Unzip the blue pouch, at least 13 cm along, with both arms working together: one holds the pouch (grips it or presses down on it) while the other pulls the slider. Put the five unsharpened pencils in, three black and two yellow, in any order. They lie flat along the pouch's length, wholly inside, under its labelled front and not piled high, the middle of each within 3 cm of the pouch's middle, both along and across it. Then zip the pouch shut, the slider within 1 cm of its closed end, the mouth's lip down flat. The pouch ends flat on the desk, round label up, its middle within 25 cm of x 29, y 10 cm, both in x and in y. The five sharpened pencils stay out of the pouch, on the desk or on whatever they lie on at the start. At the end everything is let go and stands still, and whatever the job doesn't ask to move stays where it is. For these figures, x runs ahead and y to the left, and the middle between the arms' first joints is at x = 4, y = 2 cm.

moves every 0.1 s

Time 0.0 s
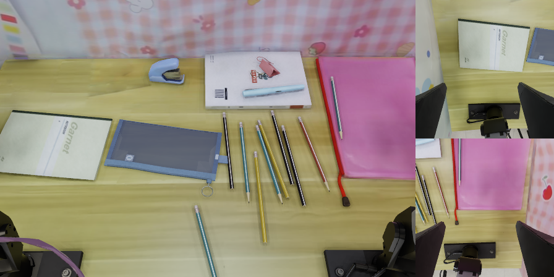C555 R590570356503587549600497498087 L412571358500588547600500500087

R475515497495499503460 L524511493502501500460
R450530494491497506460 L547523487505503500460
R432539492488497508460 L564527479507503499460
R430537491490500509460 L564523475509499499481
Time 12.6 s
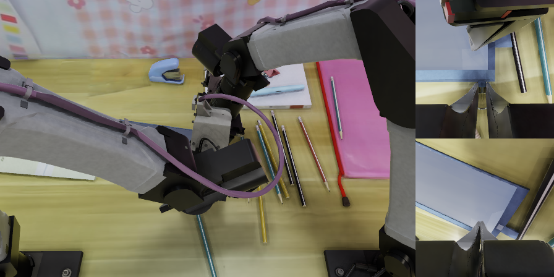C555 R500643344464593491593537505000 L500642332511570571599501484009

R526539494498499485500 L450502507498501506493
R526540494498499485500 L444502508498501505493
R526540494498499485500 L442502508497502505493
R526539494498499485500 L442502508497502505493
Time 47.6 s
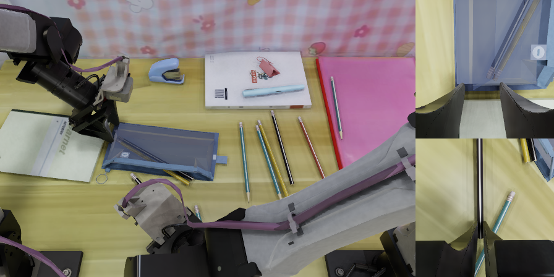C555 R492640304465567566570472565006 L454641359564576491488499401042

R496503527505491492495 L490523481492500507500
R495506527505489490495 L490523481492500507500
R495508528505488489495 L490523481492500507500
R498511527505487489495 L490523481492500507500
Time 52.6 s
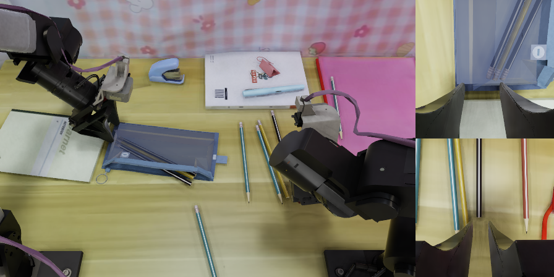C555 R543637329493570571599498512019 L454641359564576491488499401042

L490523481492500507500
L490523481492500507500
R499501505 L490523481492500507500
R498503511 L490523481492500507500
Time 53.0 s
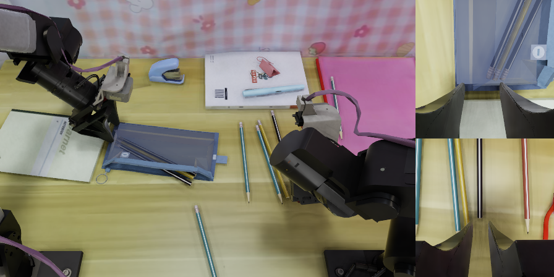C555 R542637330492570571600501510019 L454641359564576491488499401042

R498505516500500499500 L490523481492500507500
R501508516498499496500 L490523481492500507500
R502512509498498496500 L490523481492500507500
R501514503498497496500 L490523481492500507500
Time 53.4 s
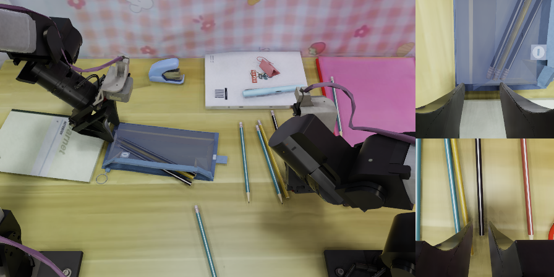C555 R541639334494569572600502507019 L454641359564576491488499401042

R502515498498496496500 L490523481492500507500
R504514497497497496500 L490523481492500507500
R506513495497497495500 L490523481492500507500
R506512494496498495500 L490523481492500507500
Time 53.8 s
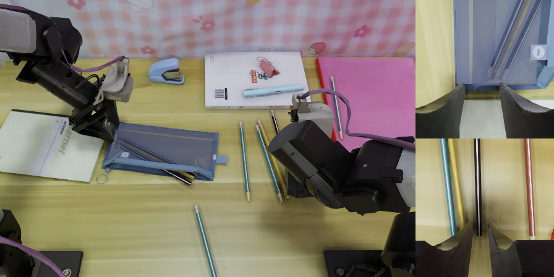C555 R542642334494570571600500509019 L454641359564576491488499401042

R506511495496498495500 L490523481492500507500
R506511495496498495500 L490523481492500507500
R506510495497498496500 L490523481492500507500
R505510495497498496500 L490523481492500507500
R506510495496498495500 L490523481492500507500
R506511495496498495500 L490523481492500507500
R505510495497498496500 L490523481492500507500
R505510495497498496500 L490523481492500507500
R503505498498499498481 L490523481492500507500
R501500500500500500481 L490523481492500507500
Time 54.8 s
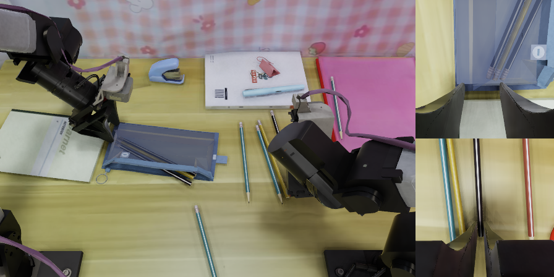C555 R542642334494570571600499509008 L454641359564576491488499401042

R500501499499500500493 L490523481492500507500
R500501499499500500495 L490523481492500507500
R500498499501500500494 L490523481492500507500
R500495499503500500495 L490523481492500507500
R499481499504499500494 L490523481492500507500
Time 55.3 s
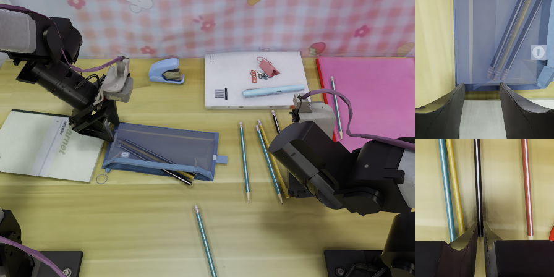C555 R543642333495570571600499508006 L454641359564576491488499401042

R497467498505499500494 L490523481492500507500
R473465488505492499494 L490523481492500507500
R445465480507485499494 L490523481492500507500
R433475470506481497494 L490523481492500507500
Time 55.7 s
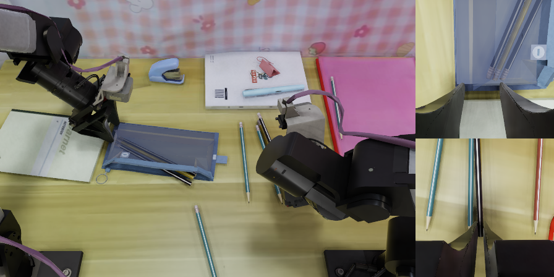C555 R535635326488570571597492523006 L454641359564576491488499401042

R433483466506482495495 L490523481492500507500
R434486464507482495494 L490523481492500507500
R431485463507482497494 L490523481492500507500
R431486461507481496494 L490523481492500507500
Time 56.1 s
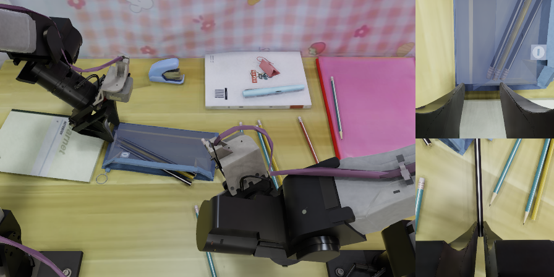C555 R515634312478569569587481546006 L454641359564576491488499401042

R431487460507480495494 L490523481492500507500
R437495465507481495494 L490523481492500507500
R444503471507481495495 L490523481492500507500
R464514487505487495494 L490523481492500507500
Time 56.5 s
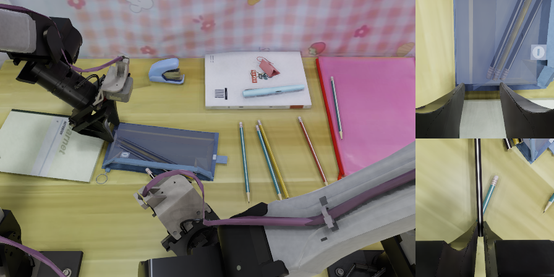C555 R497636301469568566576476561006 L454641359564576491488499401042

R480520499503492495494 L490523481492500507500
R491513503502495496495 L490523481492500507500
R496507502501497497495 L490523481492500507500
R499504503501498497495 L490523481492500507500
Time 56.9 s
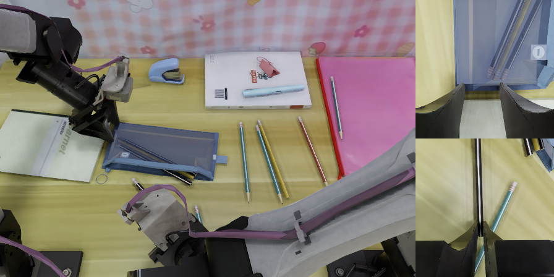C555 R493639300466568565572474564006 L454641359564576491488499401042

R499504503501499497495 L490523481492500507500
R500503503501499497495 L490523481492500507500
R499504502501499497495 L490523481492500507500
R499503502501499497495 L490523481492500507500
R499503502501499497495 L490523481492500507500
R499503502 L490523481492500507500
R499503502501499497495 L490523481492500507500
R499503502 L490523481492500507500
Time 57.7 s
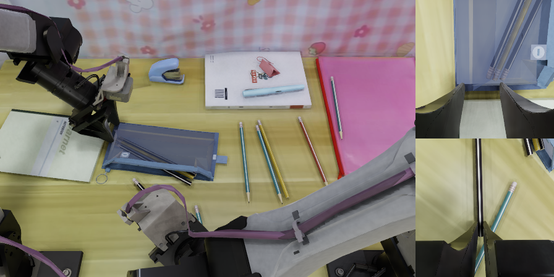C555 R493640300467568565572473564006 L454641359564576491488499401042

R499502502 L490523481492500507500
R498500501 L490523481492500507500
R497498500 L490523481492500507500
R497498500 L490523481492500507500
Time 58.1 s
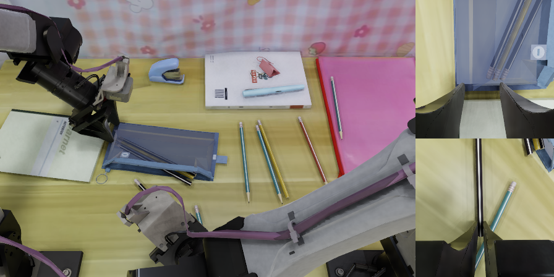C555 R494640300468568566571471565006 L454641359564576491488499401042

R497498500 L490523481492500507500
R497498500 L490523481492500507500
R497498500 L490523481492500507500
R497498500 L490523481492500507500
R497498500 L490523481492500507500
R497498500 L490523481492500507500
R497498499 L490523481492500507500
R497498499 L490523481492500507500
R498499499 L490523481492500507500
L490523481492500507500
L490523481492500507500
R496499508501497500495 L490523481492500507500
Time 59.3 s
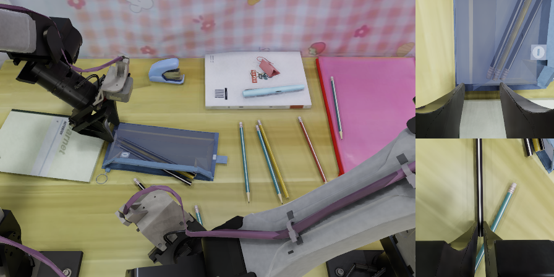C555 R493640301467568566571471565006 L454641359564576491488499401042

R493500516502495498495 L490523481492500507500
R493501523504492496495 L490523481492500507500
R497504526505490493495 L490523481492500507500
R500508527505488491495 L490523481492500507500
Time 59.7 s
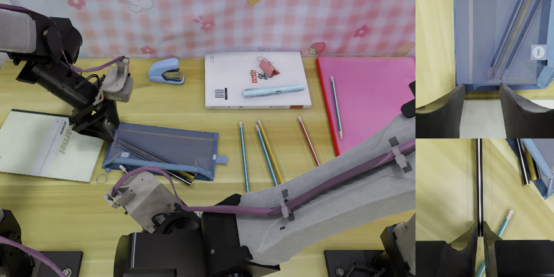C555 R488638307463566566569472567006 L454641359564576491488499401042

R504512528506487488495 L490523481492500507500
R507516527506486487495 L490523481492500507500
R509518526505485486495 L490523481492500507500
R511516525505485487495 L490523481492500507500
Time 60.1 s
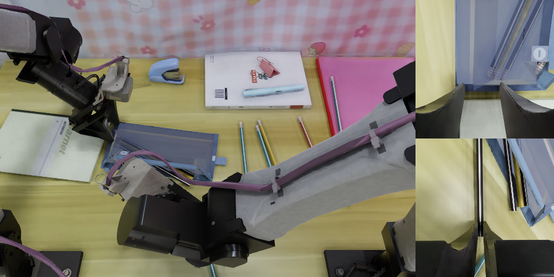C555 R486640316460565565560465572006 L454641359564576492488499401042

R511513525505486489495 L490523481492500507500
R511509524505487491495 L490523480492500507500
R512509523505488491495 L491523479491500507500
R512510515504489492495 L491523479491500507500
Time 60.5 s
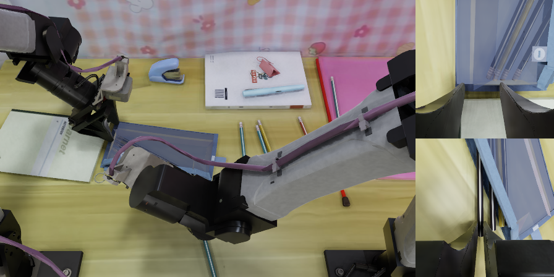C555 R487641327457563564549456576006 L454641360564576492488500401042

R512509510502490493495 L491523479491500507500
R512513503499492493495 L491523479491500507500
R513516499497495494495 L491523479491500507500
R512516496496496496495 L492523479491500507500
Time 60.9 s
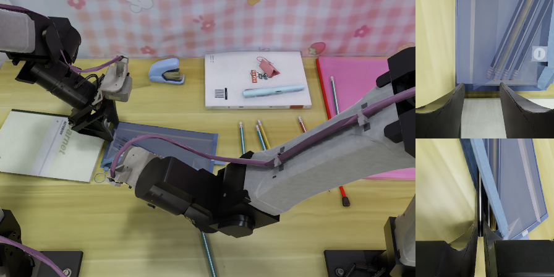C555 R488642330456563564542452577006 L454641360564576492489500401042

R511515495496497496495 L492523479491500507500
R511515495496497497495 L492523479491500507500
R511515494496497497495 L492523479491500507500
R511515494496498497495 L492523479491500507500
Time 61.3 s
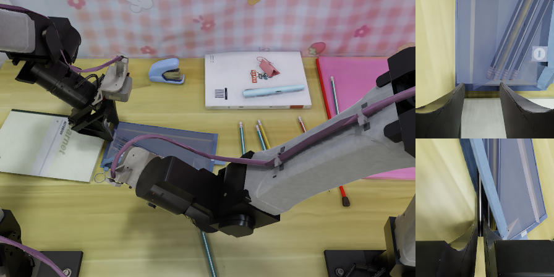C555 R488642330456563564542451577006 L454641360564576492489500401042

R511515494496498497495 L492523479491500507500
R511515494495498497495 L492523479491500507500
R511515494495498497495 L492523479491500507500
R506507497498499499514 L492523479491500507500
R501500500500500500514 L492523479491500507500
R499498495500500500511 L492523479491500507500
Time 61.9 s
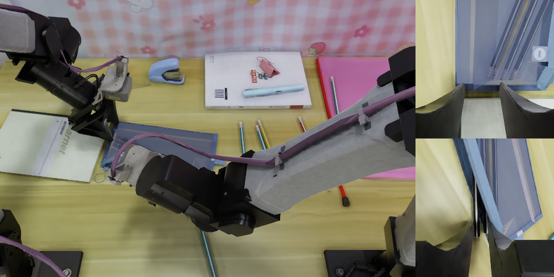C555 R488641331457562566542449575018 L454641360564576492489500401042

R496499488 L492523479491500507500
R502487481497500501500 L492523479491500507500
R509474475497500503500 L492523479491500507500
R530470477494512511500 L492523479491500507500
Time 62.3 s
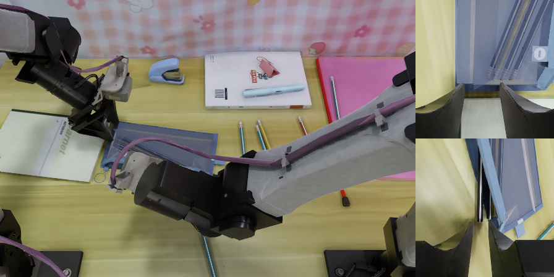C555 R492639326461566564539449577019 L454641360564576492489500401042

R546468485492524521500 L492523479491500507500
R566478492489536525500 L492523479491500507500
R575488494487541526500 L492523479491500507500
R575492496487544528500 L492523479491500507500
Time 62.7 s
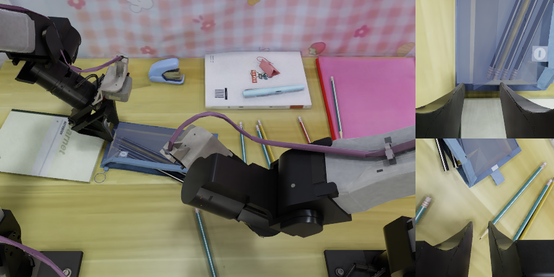C555 R513631323470567568567465565019 L454641360564576492489500401042

R574493498487546530500 L492523479491500507500
R567500499489544529500 L492523479491500507500
R561507499490541527500 L492523479491500507500
R539522499493529520500 L492523479491500507500
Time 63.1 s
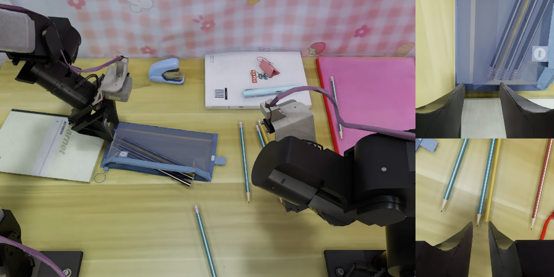C555 R536629323484569570594490532019 L454641360564576492489500401042

R519534498496517513500 L492523479491500507500
R507530496497508506500 L492523479491500507500
R507521496497504502500 L492523479491500507500
R504511497498503502500 L492523479491500507500
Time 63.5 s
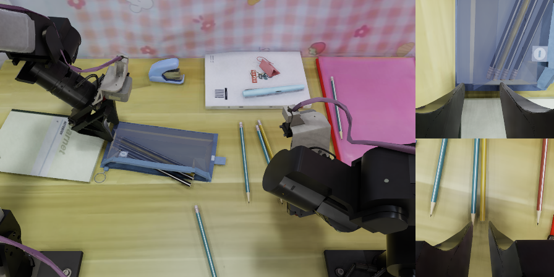C555 R538635323485570570597497523019 L454641360564576492489500401042

R504509497499502502500 L492523479491500507500
R505508497 L492523479491500507500
R505508497 L492523479491500507500
R505508497 L492523479491500507500
R505508497 L492523479491500507500
R505508497 L492523479491500507500
R505508497 L492523479491500507500
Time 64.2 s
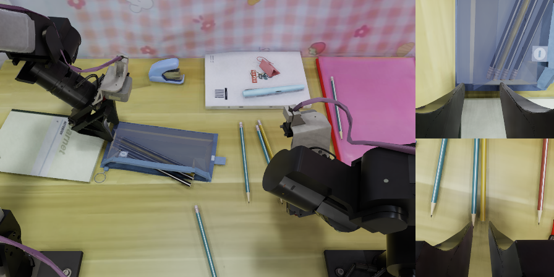C555 R538635323486570570597498523019 L454641360564576492489500401042

R505508498 L492523479491500507500
R503505498 L492523479491500507500
R500502499 L492523479491500507500
L492523479491500507500
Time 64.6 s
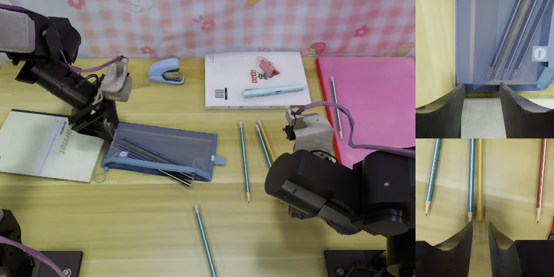C555 R539637323486570570598498522019 L454641360564576492489500401042

L492523479491500507500
L492523479491500507500
L492523479491500507500
L492523479491500507500
L492523479491500507500
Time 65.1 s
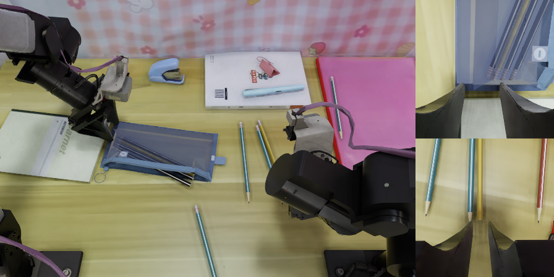C555 R539637323486570570598498521019 L454641360564576492489500401042

L492523479491500507500
L492523479491500507500
L492523479491500507500
R500504510500501500500 L492523479491500507500
R499507521 L492523479491500507500
R503511517499500497500 L492523479491500507500
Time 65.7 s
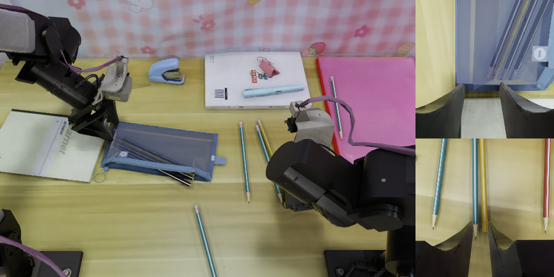C555 R537637327484568571598505517019 L454641360564576492489500401042

R507515505498497493500 L492523479491500507500
R505515498498496493500 L492523479491500507500
R503512499499497495500 L492523479491500507500
R502510500499498496500 L492523479491500507500
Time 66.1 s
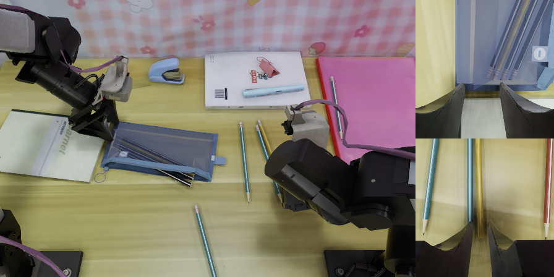C555 R537641328485569570598503518019 L454641360564576492489500401042

R501509499499498496500 L492523479491500507500
R502509498499498495500 L492523479491500507500
R503509497499499495500 L492523479491500507500
R505509496498499494500 L492523479491500507500
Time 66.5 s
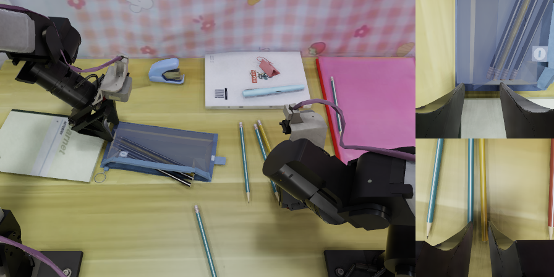C555 R536641328484568571598503518019 L454641360564576492489500401042

R507509495497498494500 L492523479491500507500
R509511493496498493500 L492523479491500507500
R511515491495498492500 L492523479491500507500
R511514492495498492500 L492523479491500507500
R510514492495498492500 L492523479491500507500
R510514492495498492500 L492523479491500507500
R510514492496498492500 L492523479491500507500
R510514492496498492500 L492523479491500507500
R510514492495498492500 L492523479491500507500
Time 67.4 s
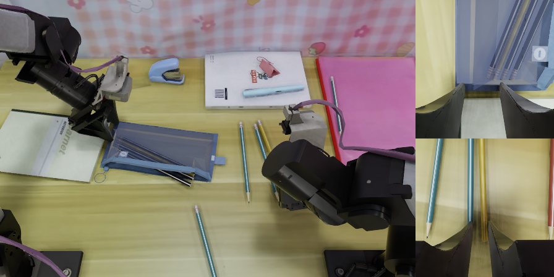C555 R536641328485568571598503518019 L454641360564576492489500401042

R510514492495497492500 L492523479491500507500
R510513492495497493500 L492523479491500507500
R508509495497498494500 L492523479491500507500
R505505497498498496500 L492523479491500507500
R507506497498498495500 L492523479491500507500
R509507497497498495500 L492523479491500507500
R510508496497498494500 L492523479491500507500
R511509496497498494500 L492523479491500507500
R514513493496497492500 L492523479491500507500
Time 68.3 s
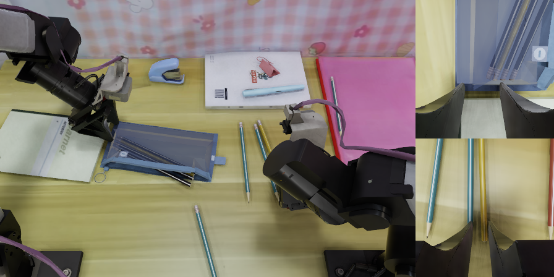C555 R537641328484568571598504518019 L454641360564576492489500401042

R516517491495497490500 L492523479491500507500
R516516491495497490500 L492523479491500507500
R515516492495497491500 L492523479491500507500
R514515492495497491500 L492523479491500507500
R514516492495497491500 L492523479491500507500
R514515492495497491500 L492523479491500507500
R514515492495497491500 L492523479491500507500
R514515492495497491500 L492523479491500507500
R514515492495497491500 L492523479491500507500
R514515492495497491500 L492523479491500507500
R513514493495497492500 L492523479491500507500
R509505495497498494500 L492523479491500507500
